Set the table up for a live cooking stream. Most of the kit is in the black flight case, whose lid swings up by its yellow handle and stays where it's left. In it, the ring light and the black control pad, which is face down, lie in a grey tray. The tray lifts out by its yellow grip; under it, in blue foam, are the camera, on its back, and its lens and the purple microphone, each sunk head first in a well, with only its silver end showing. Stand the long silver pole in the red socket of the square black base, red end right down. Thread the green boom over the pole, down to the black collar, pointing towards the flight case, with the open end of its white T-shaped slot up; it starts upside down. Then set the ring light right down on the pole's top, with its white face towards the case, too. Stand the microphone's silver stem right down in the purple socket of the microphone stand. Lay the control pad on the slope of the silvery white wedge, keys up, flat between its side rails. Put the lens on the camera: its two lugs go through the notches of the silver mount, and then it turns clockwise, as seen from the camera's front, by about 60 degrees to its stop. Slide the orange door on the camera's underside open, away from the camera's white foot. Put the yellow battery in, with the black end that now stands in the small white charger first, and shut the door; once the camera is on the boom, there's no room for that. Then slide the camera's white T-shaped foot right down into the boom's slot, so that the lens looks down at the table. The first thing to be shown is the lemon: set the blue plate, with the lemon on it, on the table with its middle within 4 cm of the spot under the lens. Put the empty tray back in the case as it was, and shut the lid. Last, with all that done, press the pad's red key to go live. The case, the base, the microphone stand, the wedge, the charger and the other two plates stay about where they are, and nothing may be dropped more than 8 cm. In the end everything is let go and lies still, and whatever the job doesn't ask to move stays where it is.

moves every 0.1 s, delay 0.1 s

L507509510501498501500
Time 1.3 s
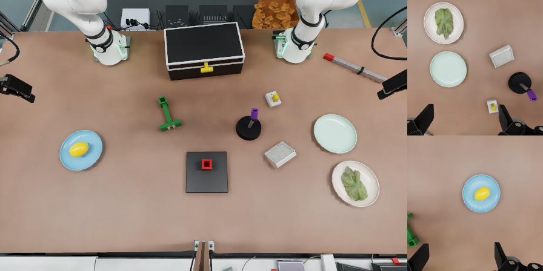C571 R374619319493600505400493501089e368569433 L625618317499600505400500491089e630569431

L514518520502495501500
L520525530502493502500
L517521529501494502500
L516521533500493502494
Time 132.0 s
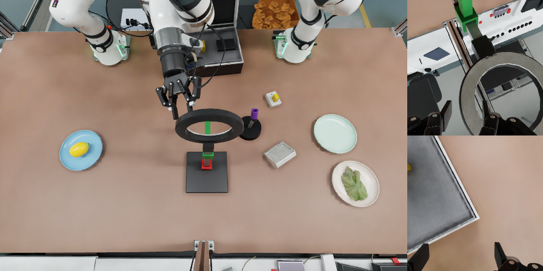C571 R460679423501600496468497405089e352567459 L486628308516530406591458502046e588593411

R539516515504491502500
R541517515504490501500
R545517518504490501500
R548519520505490501500
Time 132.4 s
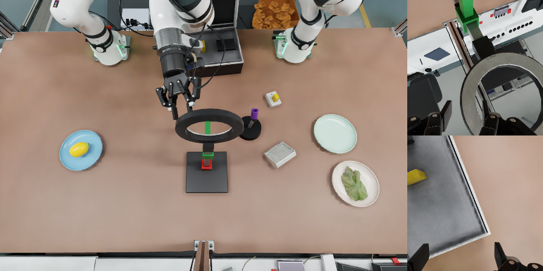C571 R469682427501600496475496403089e362566457 L486629308516531406591458501046e588593410

R550520521505490502500
R545519517505491502500
R546519516504491502500
R547519517504491501500
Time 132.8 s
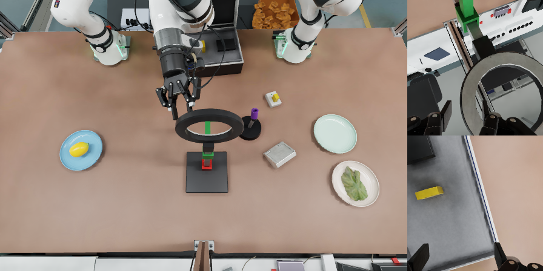C571 R482685433501600496485496401089e375566455 L486628307516531406591458502046e588593410

R545519516504491501500
R547519517504491501500
R548520517504491502500
R548520516504491502500
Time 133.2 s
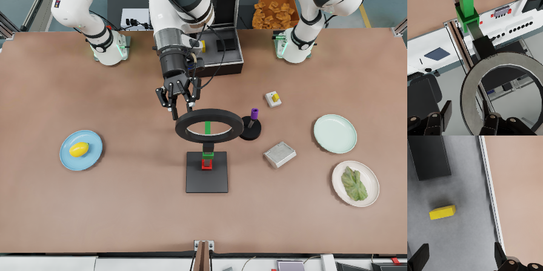C571 R493688438501600497492497400089e385568454 L486629307516531406591458502046e588593410

R549521516504491502500
R548521515503491502500
R545520513503491502500
R534518508503493503500
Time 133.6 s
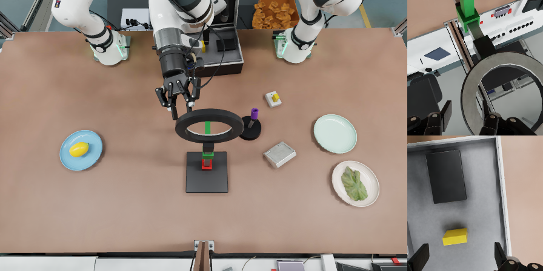C571 R506691443502600498500498400089e397571453 L485628308516531406591458501046e588593410

R528516505502494503500
R523515503502494504500
R520513503502494504500
R518513503502495504500
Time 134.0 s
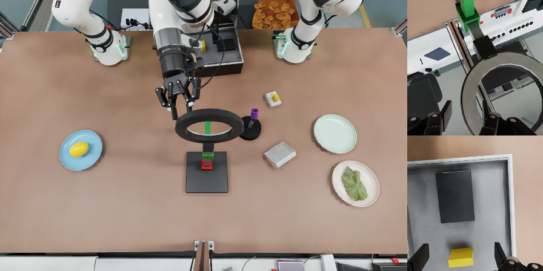C571 R515693446503600499504499400089e404575452 L485628308516531406591458501046e588593410

R515513502501495504500
R512513501501496504500
R510512501501496504500
R509512500502496504500
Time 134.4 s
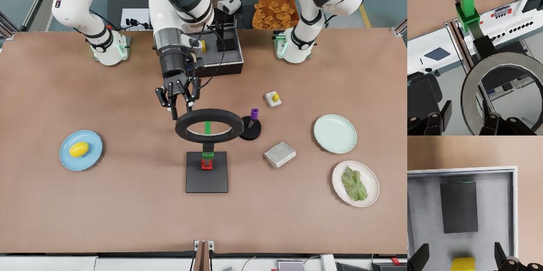C571 R519694448503600498507498400089e408577452 L485628308516531406591458501046e588593410

R509512500502496504500
R508512499502496504500
R505511499502497504500
R502511498502497503500
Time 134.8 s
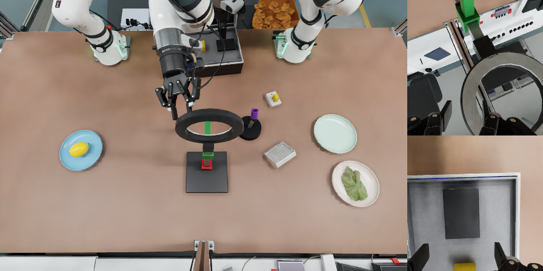C571 R522695449503600499509498400089e411579452 L485628307516531406591458501046e588593410

R500510497501497503500
R499510497501498503500
R499510497502498503500
R500509497502498503500
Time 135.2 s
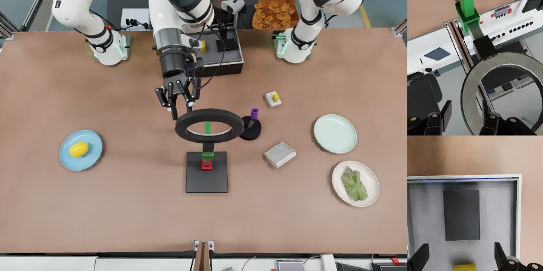C571 R522695449502600499510498400089e412579452 L485628307516531406591458501046e588593410

R501506497502499502500
R501503498
hold
R499498502
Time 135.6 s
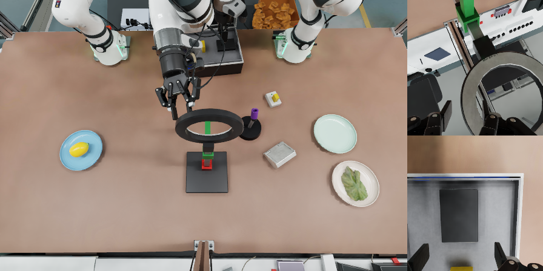C571 R523698447500600499511499401089e413581451 L485628307516531406591458501046e588593410

R499498503
R499498503
R498499502
R498499501
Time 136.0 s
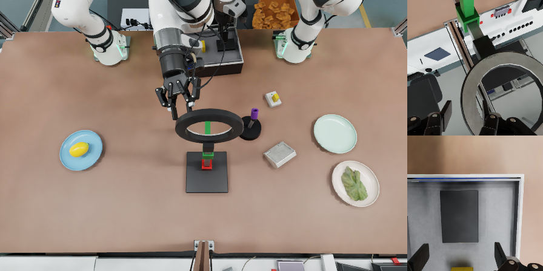C571 R523697448500600500511500401089e414581450 L485628307516531406591458501046e588593410

R498499500
R498499500
R498499500
R498499500
R498511503
R498521505
R499529506
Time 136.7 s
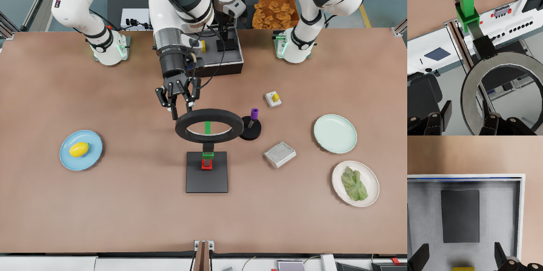C571 R522698449499600501511501401089e414581450 L485628307516531406591458501046e588593410

R502528506
R504528504
R505525502
R505522501499501497500
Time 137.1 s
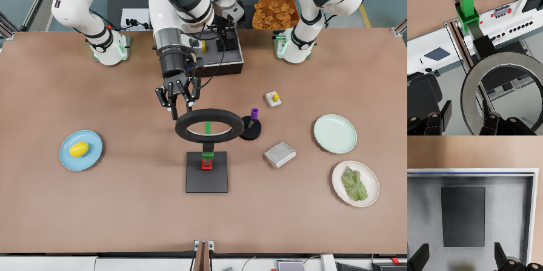C571 R521704450498600502511502401089e416583450 L485628307516531406591458501046e588593410

R505519500498501497500
R504517500498501498500
R504516500
R504516500498501498500
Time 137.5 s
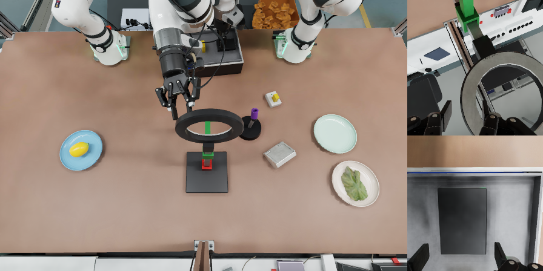C571 R521709450498600502511502401089e418584450 L485628307516531406591458502046e587593410

R505516499498501497500
R505514499498501497500
R504512499498500498500
R504509499498500498500
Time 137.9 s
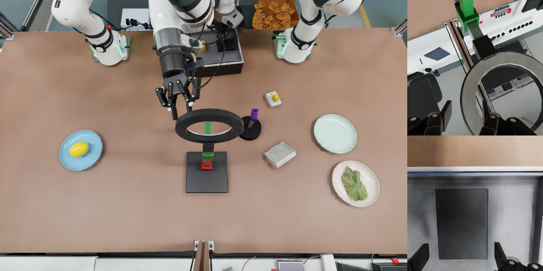C571 R521711450498600502511502401089e419585450 L485628307516531406591458502046e587593410

R504507499498500498500
R504507499498500498500
R504507499498500498500
R503506499498500498500
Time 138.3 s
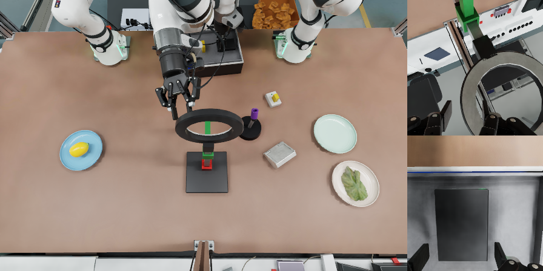C571 R522711450499600502511502401089e419585450 L485628307516531406591458502046e587593410

R502505499
R500503499
hold
hold
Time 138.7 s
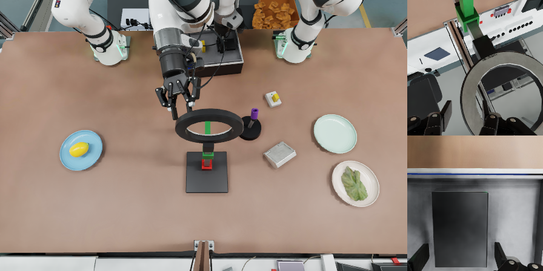C571 R522713450500600501512501401089e420586450 L485628307516531406591458502046e587593410

hold
hold
hold
hold
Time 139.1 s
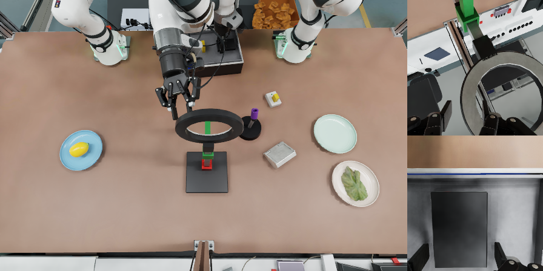C571 R522713450500600501511501401089e420586450 L485628307516531406591458502046e587593410

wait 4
R500498500499500500460
R500498500499500500460
R500498500500500500460
R500499499500500500460
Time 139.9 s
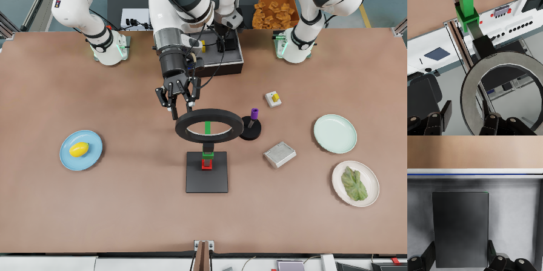C571 R523713450500600500511500401067e420586450 L485628307516531406591458502046e587593410

R499499499500501500460
R499499499500501500460
R499499499500500500460
hold
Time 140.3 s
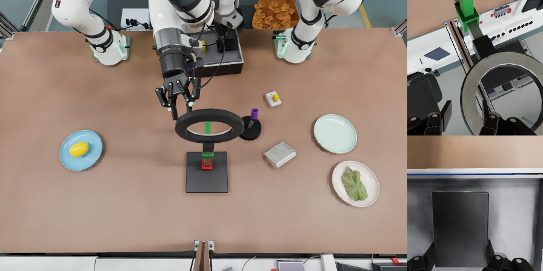C571 R522713450500600500511500401067e419586450 L485628307516531406591458502046e588593410

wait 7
R501485500 L502498504503501503500
R501470500 L505496507507502506500
R500457500 L507494510510503509500
R498463500 L507494509509503509500
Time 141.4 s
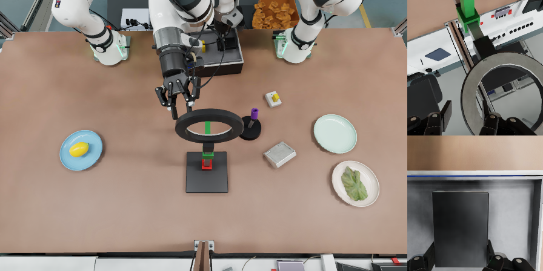C571 R523708450502600499511499401067e417584450 L485628308515534407592461500046e589592410

R497461496504503499490 L511491512512504511500
R496462492507505497490 L513493517514505513500
R496473492507504498490 L512495517512505510500
R491477484510507496490 L515493519513505511500
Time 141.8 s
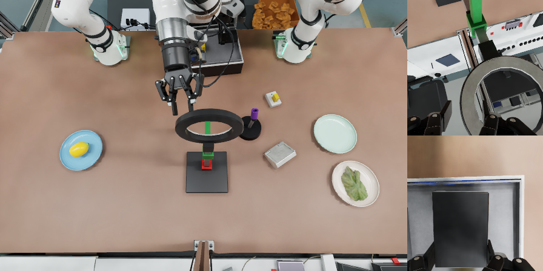C571 R523697448505600501508500400067e412580450 L486625310509544411595470495046e593589411

R489480480513509493490 L516494522515506512500
R489481475516512489490 L517493524516506514500
R489480470517513487490 L519491524516506515500
R488479468516514486490 L521491525515506515500
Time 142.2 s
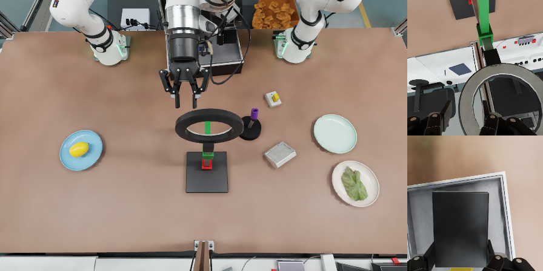C571 R521691441513598512497512401067e405576448 L488623314498558418598485487046e602583413

R489478469516514485490 L521493526514505514500
R490477471516514485490 L523494529515505515500
R491477471516514485490 L524494532516505517500
R492477471515515485490 L527494534515504519500
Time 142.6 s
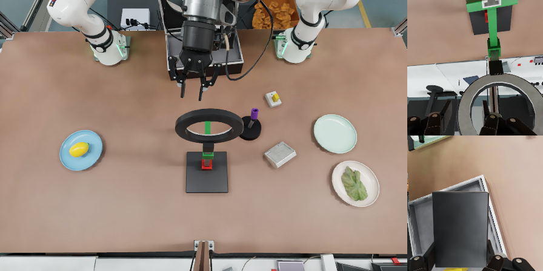C571 R517684429532591527483533407067e396572446 L492619321479571433597508479046e613575420

R493477470515515485490 L528493533511502516500
R496483480510510489490 L529502524507499511500
R497483479510510489490 L528513520505497507500
R500487489507506492490 L527515512501495505500
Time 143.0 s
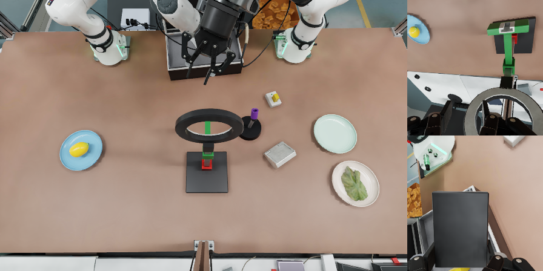C571 R514679421545583532476546414067e391570446 L495614330461575447592529474046e619569433

R500484484510508490490 L529509513502494509500
R498480478512510488490 L531499515503495515509
R496476471515512486490 L532494519505496518509
R493474467516513485490 L534496520506497520522
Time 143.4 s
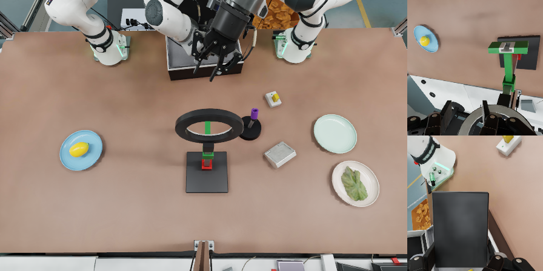C571 R514676416556576534471556422067e388569446 L500619336453576454588540476050e613567451

R493472467517513484490 L534500521507498521514
R494471468517514484490 L535506521508499522526e550495514
R495470469517514483490 L535511522509499523515
R495470470516514483490 L532517524510501526520e605501454
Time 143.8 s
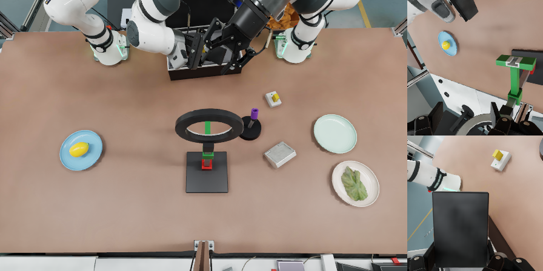C571 R510670404572561534469572438067e385568445 L506618342439569462579557478074e619566460

R495469469516513483490 L530525527513503530509e624513428
R495469468516513483490 L530534529515505532507e636526408
R495468467515514482490 L531547532518507533500e644541392
R498475477510510486490 L527556531519507529500e632543394
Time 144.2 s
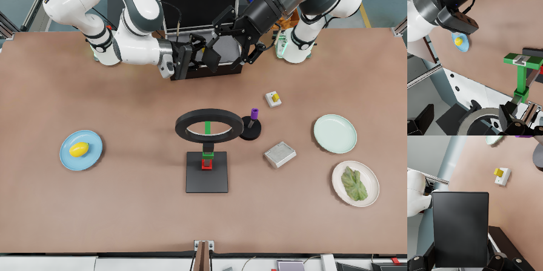C571 R508664395584544530471585456067e382568443 L510612344430560461571567477088e632566457

R501482487506505491490 L521567531521508525500e617544395
R504486496502501494490 L513577530522508521500e599543399
R506487500501500495490 L503580530522508516500e579541407
R506487500501500495490 L496573530520506513500e560538421
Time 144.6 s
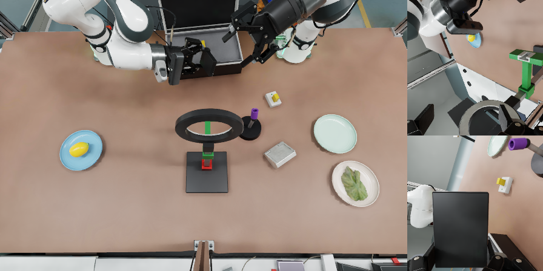C571 R506662390589538527474589463067e382568443 L517611344422551463561576476088e650569447

R503481489506505491490 L497561533519507516500e561548423
R499477478510509488490 L502540533517507521500
R494477468512513486490 L510523531515507525500
R490478463514514485490 L515515529514508528500
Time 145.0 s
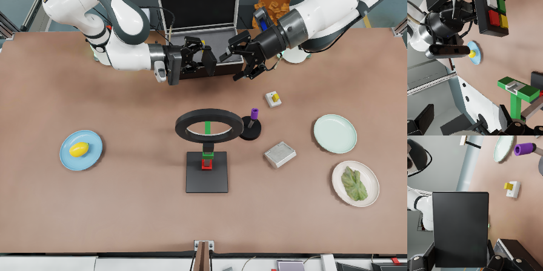C571 R507657387593528524479593471067e381568442 L516632349416548475553583484088e663579426

R488479462514515485490 L517513529513509530500
R489480463515515486490 L516512529513510532500
R490481463515515486490 L514511530513510533500
R491481464515514486490 L512508530513509535500
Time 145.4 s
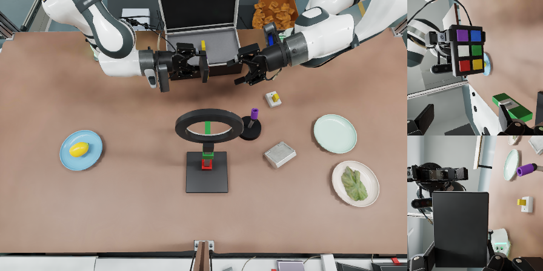C571 R504649376599511511491599488067e380568441 L520642353407535486536593490088e678600411

R494488475511509490490 L504501528512508533500
R497495485507505495490 L498496525511506532500
R501500493505502498490 L488486519508504525500
R503501496504500499490 L482481513506502519500
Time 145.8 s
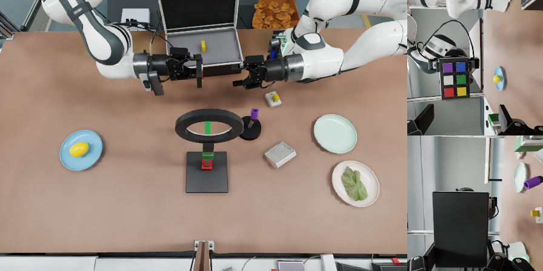C571 R501645369600501501499600497067e379568441 L521651359401512498512599498088e689634400

R503501498503500499490 L481478507504500513500
R503501498 L483479501503499509500
R503502498 L487483497502498506500
R503503498 L490485495502497506500
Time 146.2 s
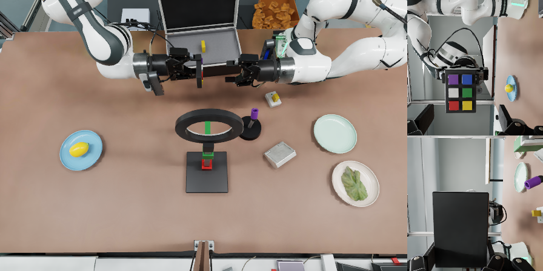C571 R501645369600500501500600499067e379568441 L516649362400505501505600500088e686644396

R502503498 L493485495502497506500e491517491
R502502498 L494486496502497506500
R502500497 L493488496504497506500
R502499497 L495487496505497506500
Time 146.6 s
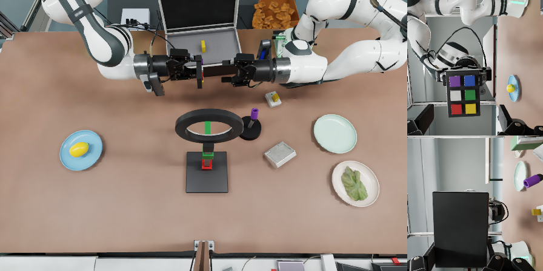C571 R501646369600500501500600500067e380568440 L513649362400505501505600497088e683645393

R502498497 L497485497505497506500
R502499498 L500485497505497506500
L502485497505497506500
L503485497505497506500
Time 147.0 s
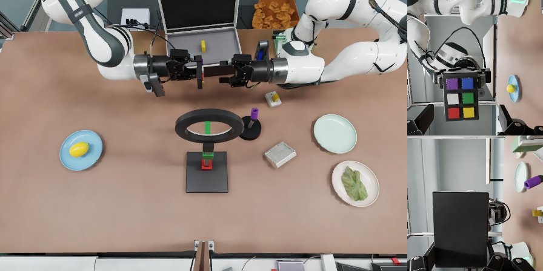C571 R502645368600499501501600500067e380568440 L511650362400504501504600497088e681645392

L503485497505497506500
L503486499504498505500
L502489501503499505500
L501491503502500504500e500512500
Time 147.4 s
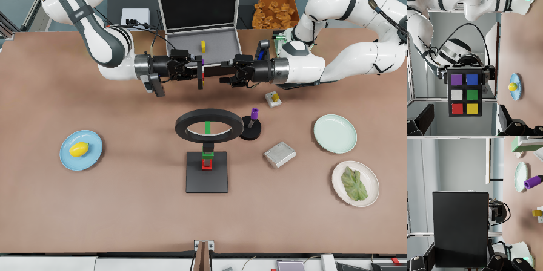C571 R502646368600499501501600500067e380568440 L511647360400502498501600501088e681647392

L501494503
L501498503
L501501502
L501503501
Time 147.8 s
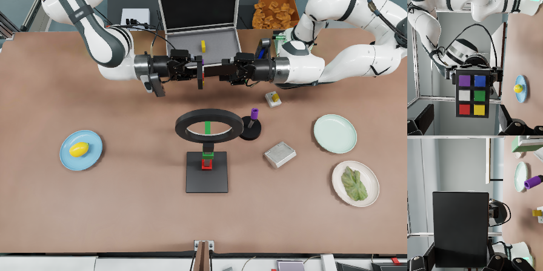C571 R502646368600499501501600500067e380568439 L511645361400498499498600502088e681650392

L502504500
L502504500
L502504500
L502503500
L502503500
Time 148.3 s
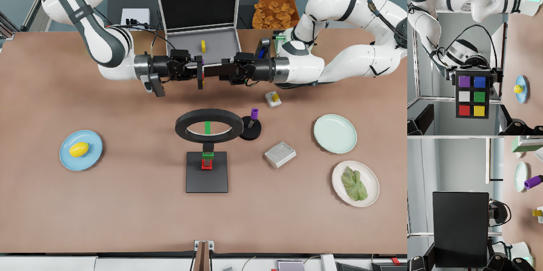C571 R502646368600499501501600500067e380568439 L511645361400498499498600502088e681650392

L502502500
L501502500
L501502500
L500502500
L500502500
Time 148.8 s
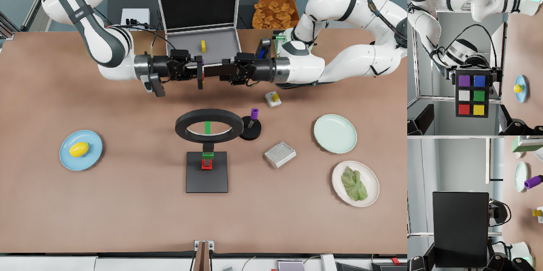C571 R502646368600499501501600500067e380568439 L512645361400498498498600502088e682650392

L500502501
hold
hold
hold
hold
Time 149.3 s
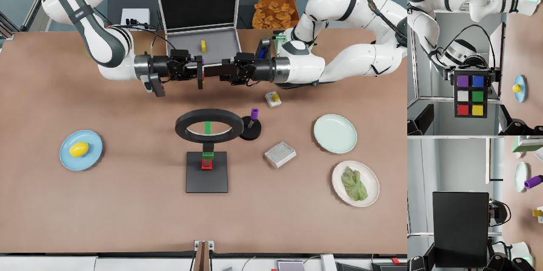C571 R502646368600499501501600500067e380568439 L512646361400499499499600501088e682649392

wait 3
L489500499
L478500498500501499500
L469501497
L463501494500502498500
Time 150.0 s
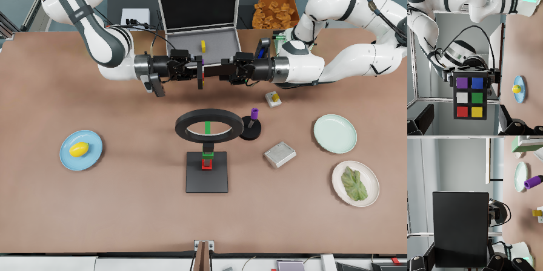C571 R502646368600499501501600500067e380568439 L510646362400500499500600501088e681648391

L465500491
L469500490
L474498490
L481498491
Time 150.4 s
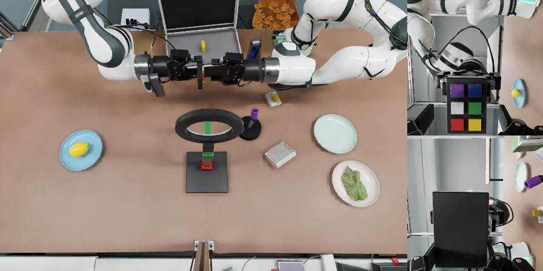C571 R502646368600499501501600500067e380568439 L502647363400501502501600501088e674647386

L482498491
L483498492
L483498492
L482498493
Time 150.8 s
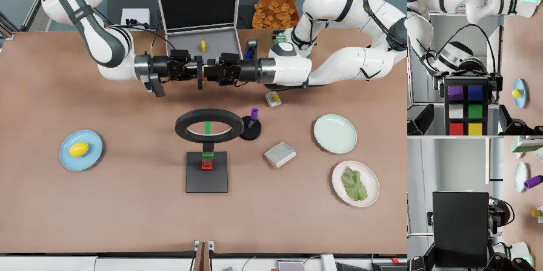C571 R502646368600500501500600500067e380568439 L499647362400501502501600501088e670646384

L481498493
L481498493
L483499492
L486499492
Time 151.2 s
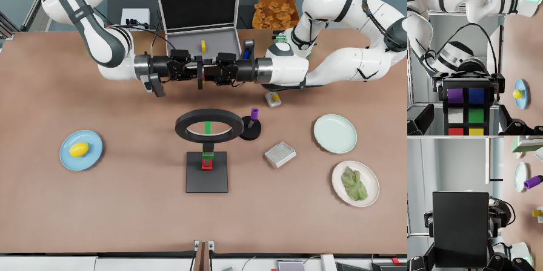C571 R502646368600500501500600500067e380568439 L497647362400501502501600501088e668646383

L489499492
L491499493
L491499493
L492499495
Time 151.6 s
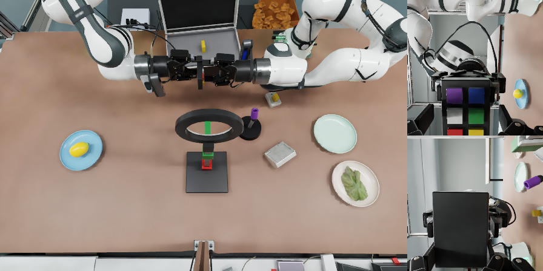C571 R502646368600500501500600500067e380568439 L496647361400501501501600502088e666645382

L493498497
L496498498
L499498499
hold
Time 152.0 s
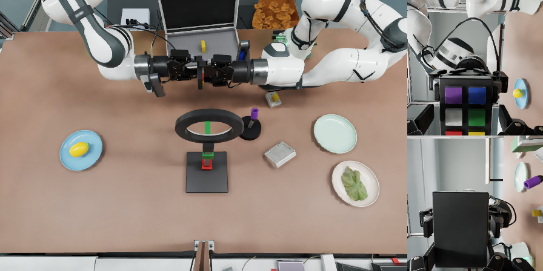C571 R502646368600500501500600500067e380568439 L493647360400501501501600502088e664644381

L503500500
L503501501
L503501501
L503501501
L503501501
L503501501
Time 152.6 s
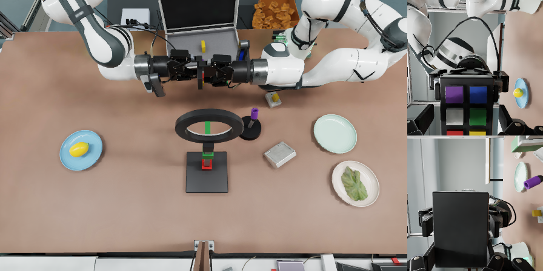C571 R502646368600500501500600500067e380568440 L493646360400501501501600502088e664644381

L502500501
L502500502
L501500502
L501500503
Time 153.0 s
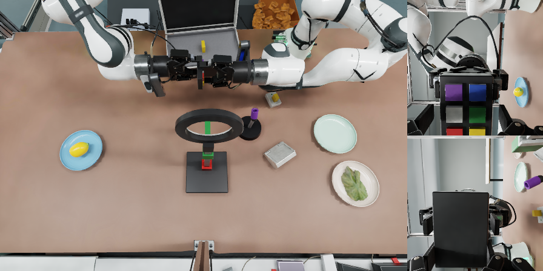C571 R502646368600500501500600500067e380568440 L494646360400501500501600501088e664644381

L501500503
L501500503
hold
hold
hold
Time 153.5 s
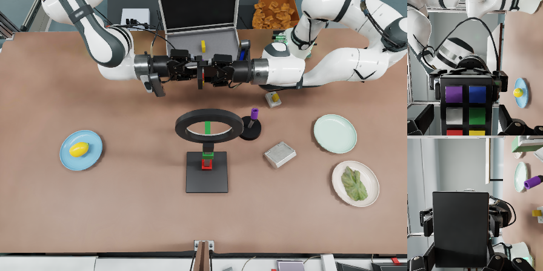C571 R502646368600500501500600500067e380568440 L494646361400501501501600501088e665644381

hold
hold
L499500500500500500460
L499500500500500500460
L499500500500500500460
